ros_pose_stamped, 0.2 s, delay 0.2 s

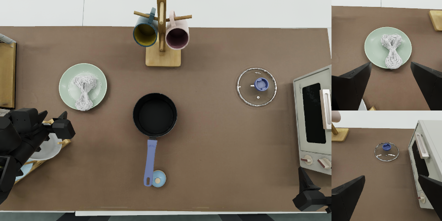R 355 -411 271, 76 1 -65, 2 -100 0, 86. L 519 361 177, 68 -7 -73, -4 -100 5, 64. Camera 465 -2 749, 11 0 -99, 0 -100 0
right_pose: {position: {x: 0.3548, y: -0.4112, z: 0.2706}, orientation: {x: -0.908, y: -0.008, z: -0.418, w: 0.003}}
right_gripper: {position: 0.0857}
left_pose: {position: {x: 0.5192, y: 0.3605, z: 0.1771}, orientation: {x: 0.931, y: -0.008, z: 0.365, w: 0.032}}
left_gripper: {position: 0.0637}

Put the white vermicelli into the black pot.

right_pose: {position: {x: 0.3550, y: -0.4112, z: 0.2708}, orientation: {x: -0.908, y: -0.008, z: -0.418, w: 0.003}}
right_gripper: {position: 0.0860}
left_pose: {position: {x: 0.5785, y: 0.3460, z: 0.1164}, orientation: {x: 0.935, y: -0.005, z: 0.352, w: 0.037}}
left_gripper: {position: 0.0623}
